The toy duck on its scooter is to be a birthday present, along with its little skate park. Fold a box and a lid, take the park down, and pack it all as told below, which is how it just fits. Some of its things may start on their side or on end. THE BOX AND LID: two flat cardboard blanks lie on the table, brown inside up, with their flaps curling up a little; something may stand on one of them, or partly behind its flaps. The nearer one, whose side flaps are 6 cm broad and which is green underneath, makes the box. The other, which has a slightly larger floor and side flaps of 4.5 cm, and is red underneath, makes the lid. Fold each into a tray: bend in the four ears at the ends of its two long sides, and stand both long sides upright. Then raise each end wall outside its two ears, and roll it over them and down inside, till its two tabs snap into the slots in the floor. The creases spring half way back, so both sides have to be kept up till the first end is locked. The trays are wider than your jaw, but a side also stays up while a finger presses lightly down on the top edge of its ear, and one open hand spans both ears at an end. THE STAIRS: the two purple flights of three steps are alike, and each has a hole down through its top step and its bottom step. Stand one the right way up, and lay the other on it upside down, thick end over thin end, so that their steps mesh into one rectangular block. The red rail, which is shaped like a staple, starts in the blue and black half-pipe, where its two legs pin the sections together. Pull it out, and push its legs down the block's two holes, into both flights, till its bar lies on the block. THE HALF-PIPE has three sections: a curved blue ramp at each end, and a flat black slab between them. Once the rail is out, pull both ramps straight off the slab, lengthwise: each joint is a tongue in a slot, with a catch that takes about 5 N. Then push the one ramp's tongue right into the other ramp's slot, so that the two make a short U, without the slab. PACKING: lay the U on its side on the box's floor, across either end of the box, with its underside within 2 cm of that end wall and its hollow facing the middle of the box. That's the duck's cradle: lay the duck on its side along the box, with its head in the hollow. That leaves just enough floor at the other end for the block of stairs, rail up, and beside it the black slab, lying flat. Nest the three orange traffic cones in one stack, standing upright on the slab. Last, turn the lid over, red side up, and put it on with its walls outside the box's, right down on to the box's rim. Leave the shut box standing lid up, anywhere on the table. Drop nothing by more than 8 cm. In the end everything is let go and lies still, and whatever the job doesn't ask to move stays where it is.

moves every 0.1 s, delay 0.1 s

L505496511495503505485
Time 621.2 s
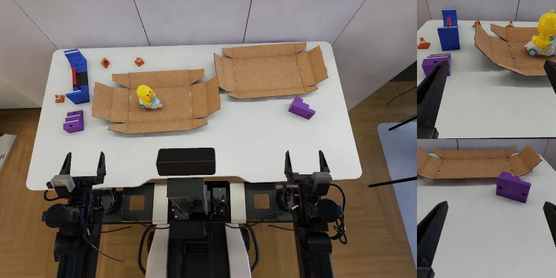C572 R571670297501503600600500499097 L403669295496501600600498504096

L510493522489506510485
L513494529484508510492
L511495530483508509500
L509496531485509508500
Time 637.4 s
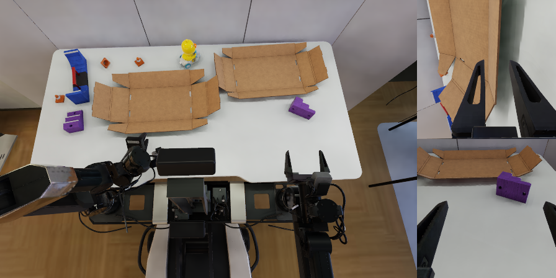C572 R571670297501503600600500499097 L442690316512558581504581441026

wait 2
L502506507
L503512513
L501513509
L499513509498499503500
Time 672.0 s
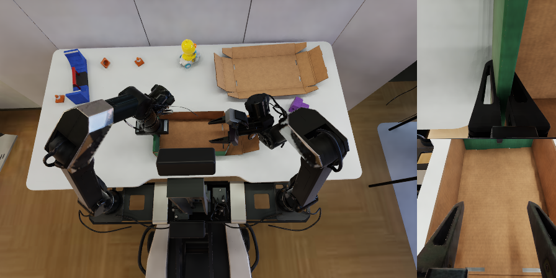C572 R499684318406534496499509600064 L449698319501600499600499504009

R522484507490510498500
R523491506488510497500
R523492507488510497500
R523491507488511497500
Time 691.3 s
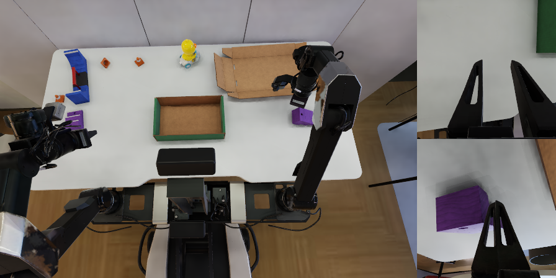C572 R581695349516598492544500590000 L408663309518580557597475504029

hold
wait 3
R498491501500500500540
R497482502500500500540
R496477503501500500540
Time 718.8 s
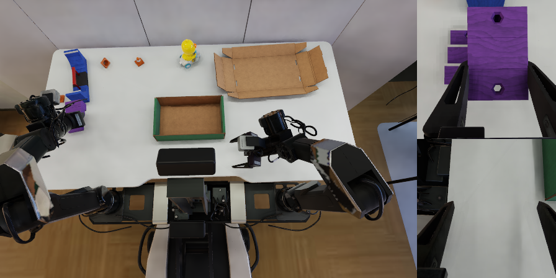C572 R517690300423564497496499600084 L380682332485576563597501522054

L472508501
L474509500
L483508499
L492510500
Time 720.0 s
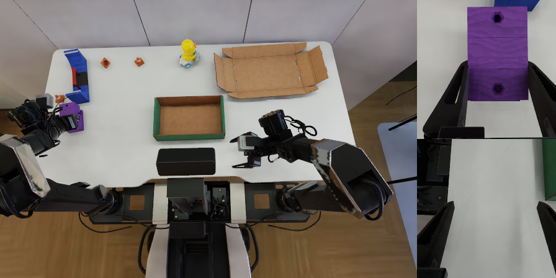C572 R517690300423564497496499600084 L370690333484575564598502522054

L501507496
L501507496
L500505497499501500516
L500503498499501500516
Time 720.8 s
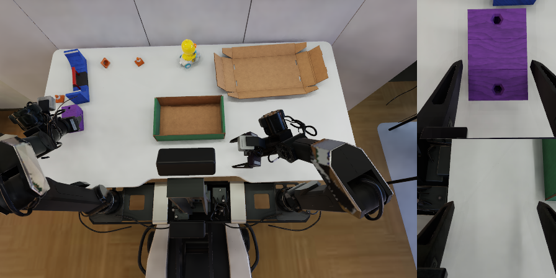C572 R517690300423564497496499600084 L370692332485575564598502521069

L500502498
L500502499
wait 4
L500478500500500500514
L500457500500500500514
L499443511500500501508
L500444520497499501500
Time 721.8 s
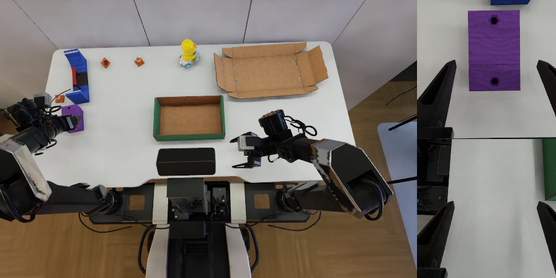C572 R517690300423564497496499600084 L370685332486578561598501521082

L503465530493500499500
L504485538490500497500
L504499535488500496500
L504509535487501497500
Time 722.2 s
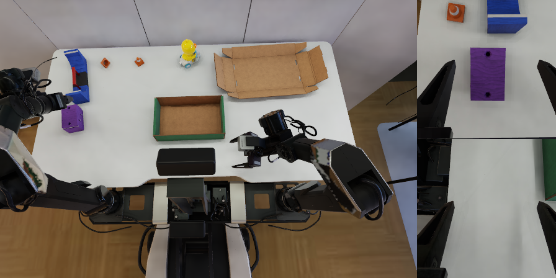C572 R517690300423564497496499600084 L371672342487584553597501523083

L504514534487500497500
L505517531488500496500
L503520519492500498500
L501521509495500499500
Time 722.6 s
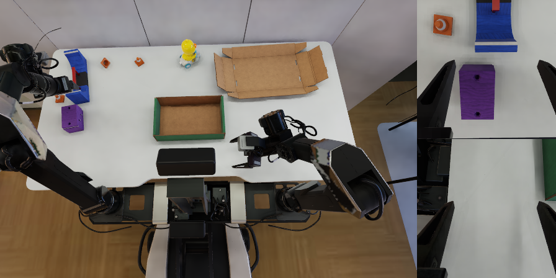C572 R517690300423564497496499600084 L371676353491592539597500523083

L501519502497500499500
L501514502
L501512501498500499500
L501509501
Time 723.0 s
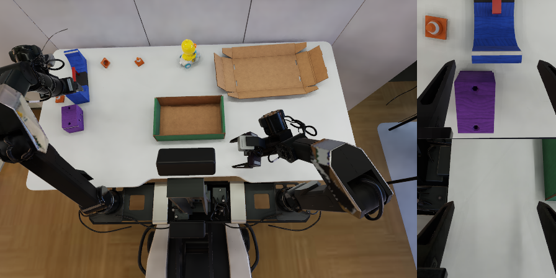C572 R517690300423564497496499600084 L371683354492593536597500523083

L501509501
L501508501
L501508500499500500500
L501507500
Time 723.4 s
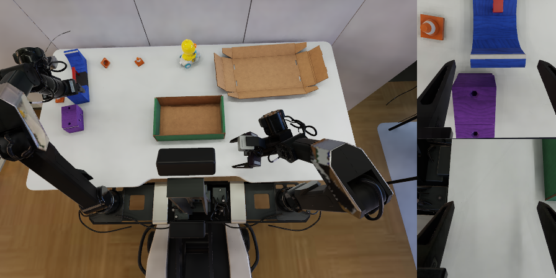C572 R517690300423564497496499600084 L371686354492594535597500523083

L501504501
L501501501
hold
hold
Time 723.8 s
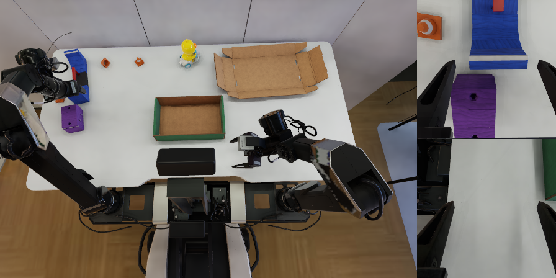C572 R517690300423564497496499600084 L372687354492594534597500523083

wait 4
L500509503
L499518507
L499523506
L499521505
L499516504
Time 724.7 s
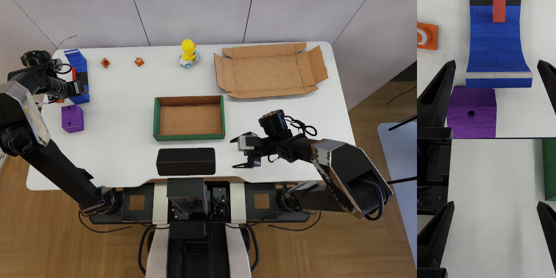C572 R517690300423564497496499600084 L371693357492593535597500523083

L500509502
L500508502
L500508502
L500509502
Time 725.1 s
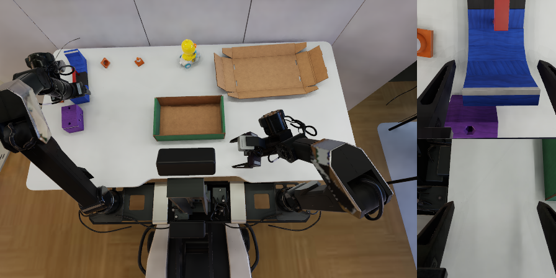C572 R517690300423564497496499600084 L371696358492594534597500523083

L500509502
L500508503
L499508502
L500506501499500500460
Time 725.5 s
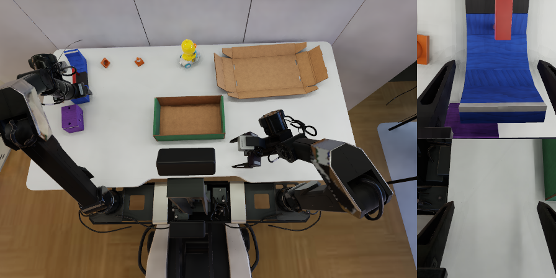C572 R517690300423564497496499600084 L371699360492594534597500523083

L500503500499500500460
L500501500499500499460
L500500500500500499460
L500500500500500500460
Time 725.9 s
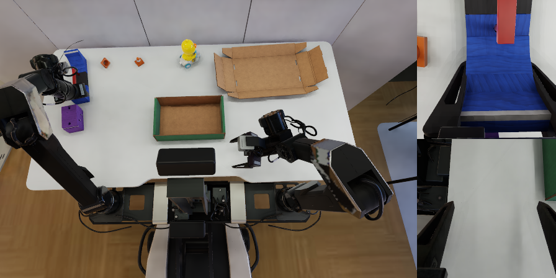C572 R517690300423564497496499600084 L370700360492594533597500523054

L500500500500500500460
hold
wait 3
L500476500500503500490
L500453500500507500490
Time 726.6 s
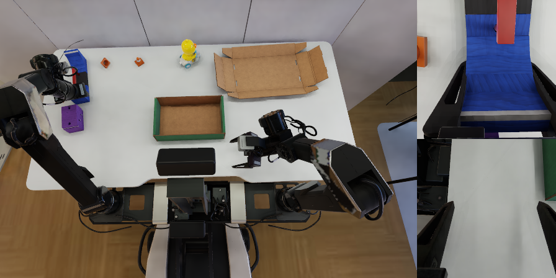C572 R517690300423564497496499600084 L371700359493594532597500523054

L502436502503513500490
L503430503505517501490
L512447496505516501490
L522466489505513501490
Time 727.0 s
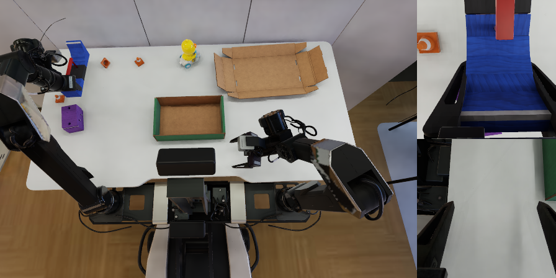C572 R517690300423564497496499600084 L373681357500595531600499504054

L528478482503513500490
L521484488502509500490
L520488489503508500490
L526493485503511501490
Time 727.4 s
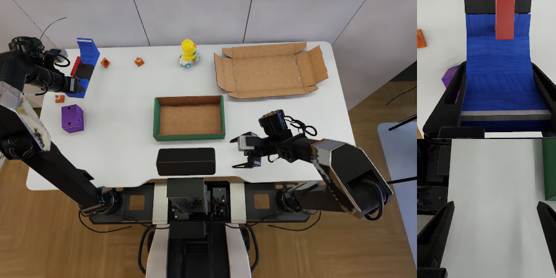C572 R517690300423564497496499600084 L382675352505595531599498489054

L533493480503513500490
L523491488504509500490
L522491488504509500490
L526493485503511500490
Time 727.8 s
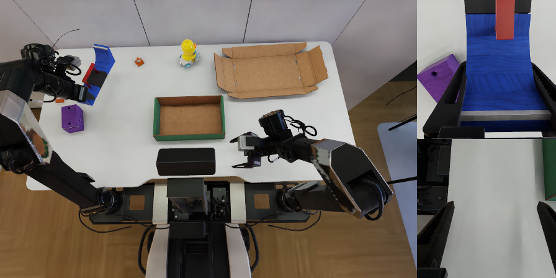C572 R517690300423564497496499600084 L392675346509595530597498476054

L533494480503514500490
L523493487503510500490
L523493487503509500490
L527494484503511500490
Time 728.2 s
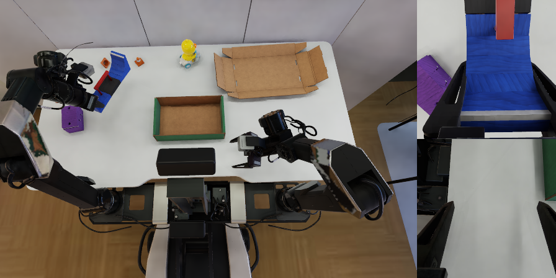C572 R517690300423564497496499600084 L402675340514595528592498462054

L533494480503514500490
L523493488504510499490
L523494488504509499490
L527495485503511500490
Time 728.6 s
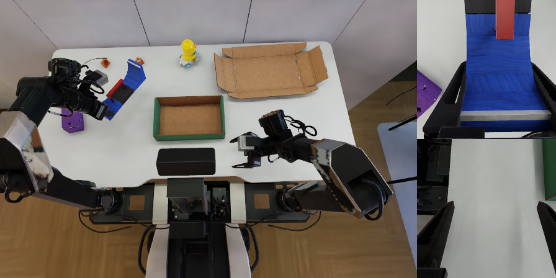C572 R517690300423564497496499600084 L412675333518595526586498449054

L533495480502514500490
L522494487503509499490
L522495486503509499490
L527495483503511499490
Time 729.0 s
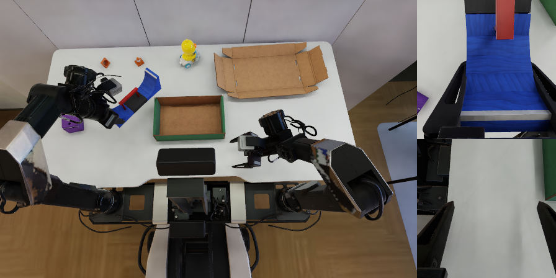C572 R517690300423564497496499600084 L422675327522595523578498437054

L534495480503514499490
L522495487503510499490
L522495488503510499490
L527496485502511499490
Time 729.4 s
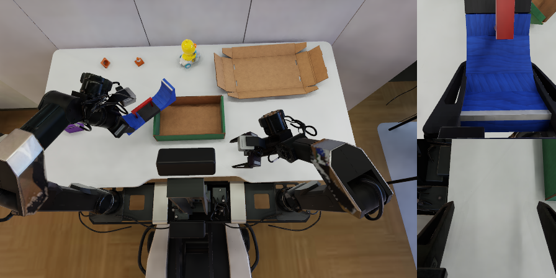C572 R517690300423564497496499600084 L432674321525595520568498427054

L534496480502514499490
L523496487503509499490
L523495487503509499490
L527495484503511499490
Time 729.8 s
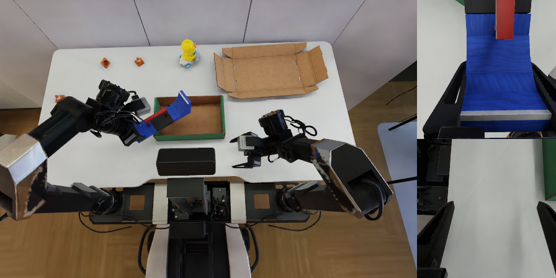C572 R517690300423564497496499600084 L442675314527595516557498418054

L534495480502515498490
L524495488502510498490
L524497488502509498490
L529498485502511498490
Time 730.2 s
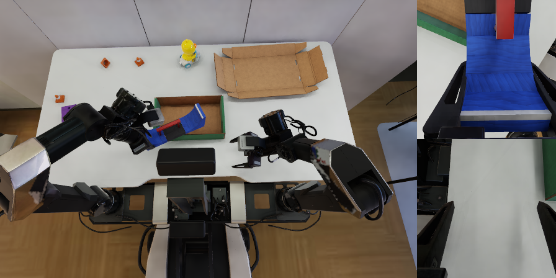C572 R517690300423564497496499600084 L451674308529595513545498411054

L535498480502514498490
L525498488501509498490
L521508490501510498490
L522518490502512498490
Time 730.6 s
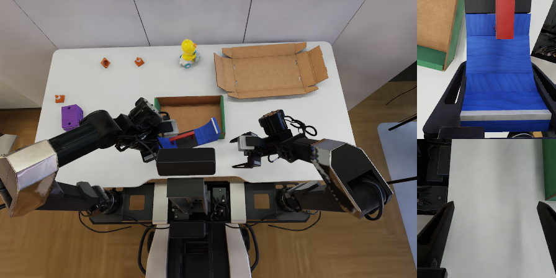C572 R517690300423564497496499600084 L461675302532594509532498405054

L523523486501514499490
L515515490500509500490
L507514496500506499490
L505515500501506498490
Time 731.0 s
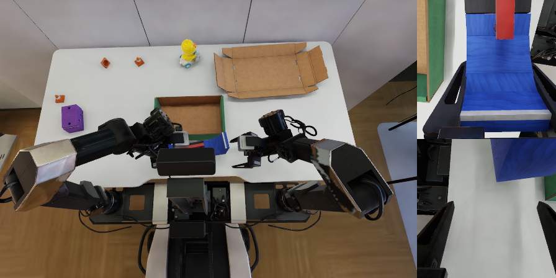C572 R517690300423564497496499600084 L467683298532594505518499402054

L503516501500506499490
L502514501500505499490
L502510502500504498490
L502507501501503498490
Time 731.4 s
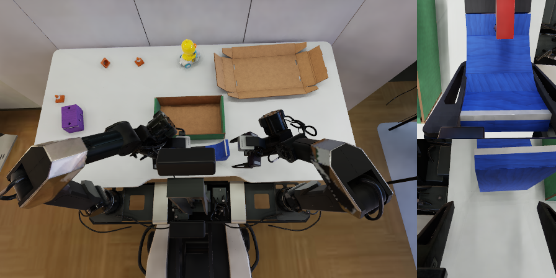C572 R517690300423564497496499600084 L468689297533594502510498401054

L503506501501503498490
L503505501501503498490
L503506501500503499490
L503506502
